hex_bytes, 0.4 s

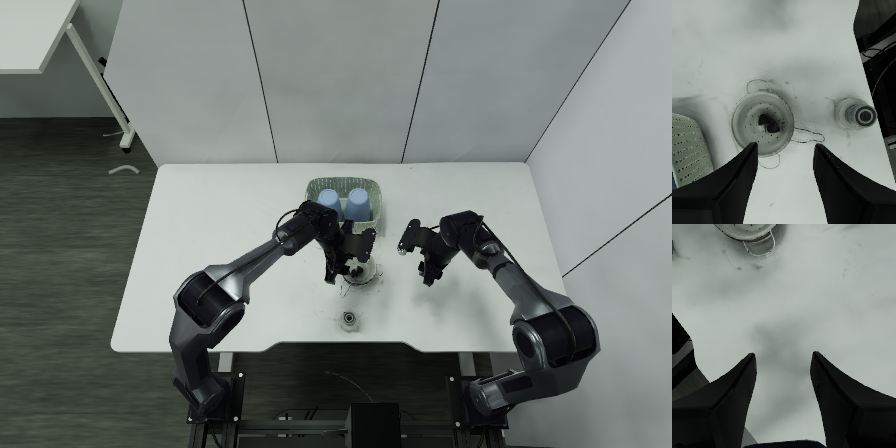R 212 874 364, -9 99 6, 43 -1 90, 45. L 23 865 366, 30 95 -3, -31 7 -95, 46. Camera 1015, -1 88 48, 100 1 0

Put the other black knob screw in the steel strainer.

8008008008008008008A87FE8007FF80080080088E
